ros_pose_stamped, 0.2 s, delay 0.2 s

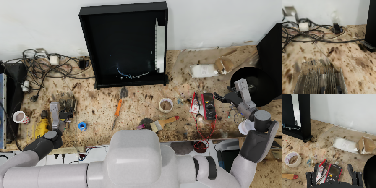R 363 -433 283, 75 29 -59, 35 -94 -1, 70. L 395 430 50, 79 -4 -61, -5 -100 -1, 30. Camera -15 -11 1312, 36 -1 -93, -6 -100 -2
right_pose: {position: {x: 0.3629, y: -0.4330, z: 0.2829}, orientation: {x: -0.878, y: -0.156, z: -0.443, w: 0.087}}
right_gripper: {position: 0.0704}
left_pose: {position: {x: 0.3951, y: 0.4299, z: 0.0504}, orientation: {x: 0.896, y: -0.025, z: 0.443, w: 0.009}}
left_gripper: {position: 0.0301}

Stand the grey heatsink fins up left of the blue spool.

left_pose: {position: {x: 0.3836, y: 0.4294, z: 0.0312}, orientation: {x: 0.911, y: -0.024, z: 0.411, w: 0.011}}
left_gripper: {position: 0.0237}
